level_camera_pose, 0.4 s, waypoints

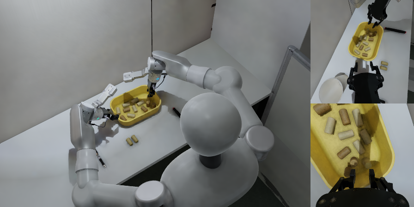R -29 1593 1227, -17 98 12, -11 -14 98, 26. L -206 1571 1083, 36 76 53, 83 0 -56, 48. Camera 1695, 0 81 59, 100 0 0
R493898557483598512489486598026 L449893521536576553583500444048

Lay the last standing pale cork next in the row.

R492912563484598511489487598025
